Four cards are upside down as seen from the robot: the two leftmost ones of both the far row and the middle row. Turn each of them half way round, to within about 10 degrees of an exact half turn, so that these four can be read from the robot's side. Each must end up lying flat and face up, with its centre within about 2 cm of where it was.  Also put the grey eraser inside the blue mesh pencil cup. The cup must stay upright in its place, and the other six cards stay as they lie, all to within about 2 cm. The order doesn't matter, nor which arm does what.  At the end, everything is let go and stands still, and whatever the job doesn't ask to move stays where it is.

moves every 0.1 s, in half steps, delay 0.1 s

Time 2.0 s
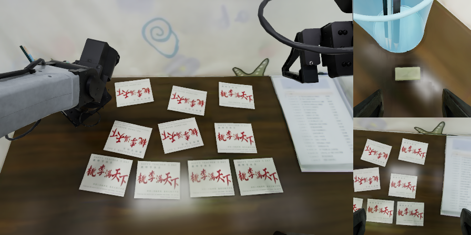C560 R558567310493589544599501513098 L442628328457582538566499575061

L492508497
L493508498
L493508498
L493506498
L493504498
L494502500
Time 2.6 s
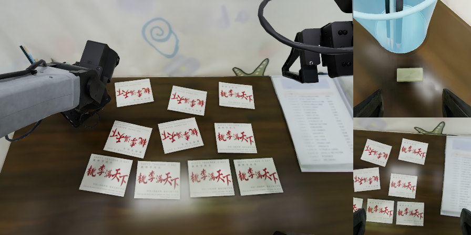C560 R558567310493589544599501513098 L442629327456581538565500576061

L498502501
L500500500
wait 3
L500502503
L497506505
L491516511
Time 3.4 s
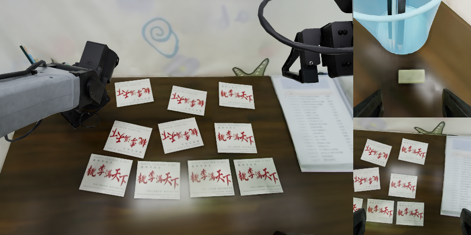C560 R558567310493589544599501513098 L441629328455581538565500576061

L483526514
L482532513
L485534510
L492530507
L497528503
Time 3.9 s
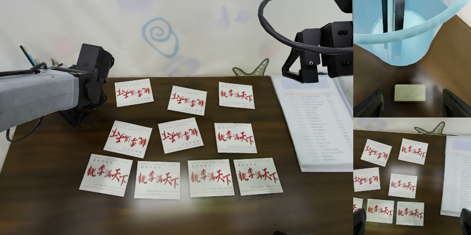C560 R558567310493589544599501513098 L438634331454580538563499577061

L501522502
L503516500
L503510500
L503508500
L504506499
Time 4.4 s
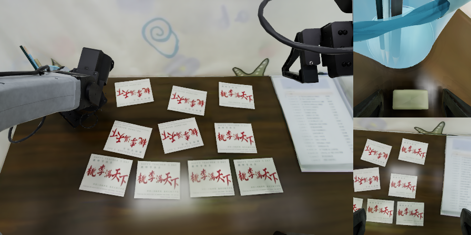C560 R558567310493589544599501513098 L437636331454580538564500577061

L504506499
L504506499497502497495
L504506499497502497495
L503504500499502498491
L502502499499500498491
L500500500500500500491
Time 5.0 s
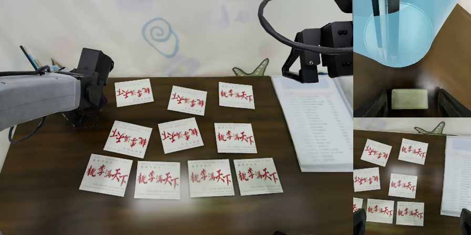C560 R558567310493589544599501513098 L437637331455581538565500576051

L500500500500500500491
L500500500500500500491
L500500500500500500491
L500500500500500500491
L500500500500500500494
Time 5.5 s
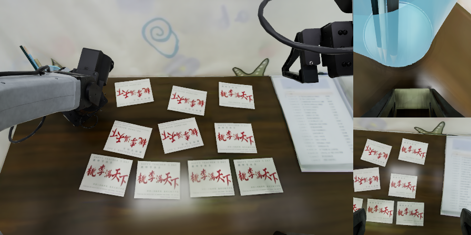C560 R558567310493589544599501513098 L437637331455581538565500576036

L500500500500500500495
L500500500500500500495
L500500500500500500495
L500500500500500500506
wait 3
R492508499497508500500 L503486516504500499500
R483516499497516500500 L505472533510500499500
R460546500489538499500 L506454534514500498500
R446568502484560500500 L507436536519500497500
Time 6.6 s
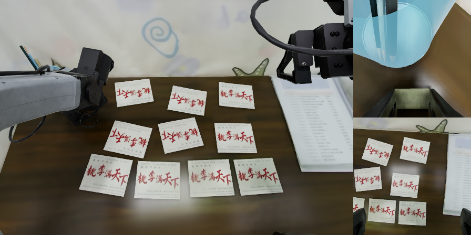C560 R556569310494590543599502511098 L437637332456581538565500576035

R432588501479586503500 L508408527523500496500
R429602506474606504500 L507376523529500496500
R425614512474618507500 L505344515529498494500
R423616512478624508500 L502332506525494492500
R418612510482624513500 L493336504511488485500
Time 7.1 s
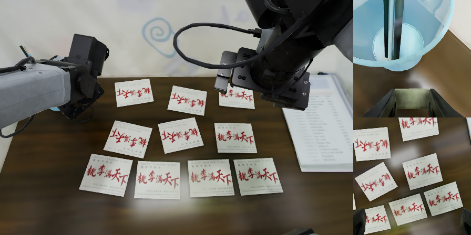C560 R537589310507597522594500467098 L437625332456580542565496576035

R412610508485624516500 L486346502503482479500
R409612505486620520500 L470374526495474467500
R405614500487616525500 L464402547490470461500
R418610500488600523500 L458458568483470456500
R431606499490584522500 L460504567476472454500
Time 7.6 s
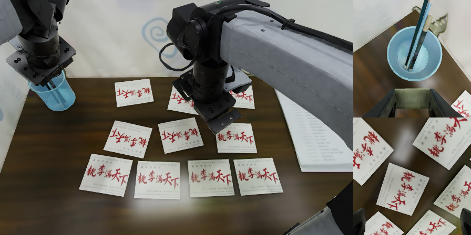C560 R518613313506600505552502415098 L430601333463589525553498585035

R455596500491558514500 L470524547480478459500
R473588500491538508500 L481520530487482466500
R487572498494522502500 L499506514496490477500
R495560494494512500500 L508498512502494485500
R501544492496508498500 L515492508505498490500
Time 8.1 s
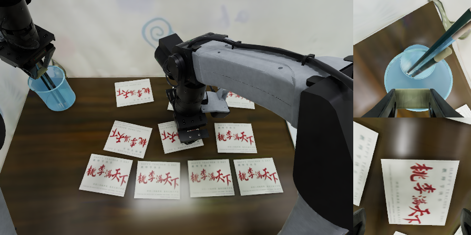C560 R510631315498600502524502403098 L421607338480598504541505591035

R499536493496504498500 L512488508506498495500
R501526492 L508486506506498498500
R499520493 L507486505
R500516494 L505486503
R500514494 L505486503
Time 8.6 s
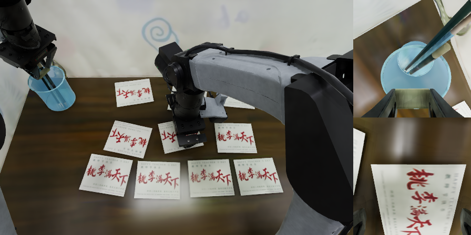C560 R510635315498600501523501403098 L422608338483598504541504591035

R500512494 L504486505
R500512494 L504486505
R500512494 L504488505
R500510494 L503490503
R499506496 L504492502
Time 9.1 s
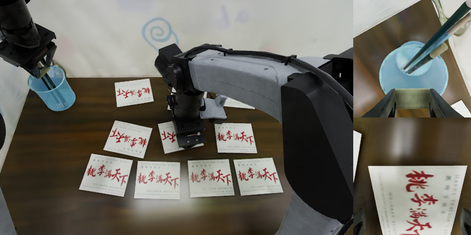C560 R510636315498600500522501402098 L422607339483598505540502592035

R499502498 L503494500
L503496500
L503496500
L502496499
L502496499
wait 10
R503504497 L497494503504500507500
R503510495 L493492504506500513500
R505512493 L487494503508500522500
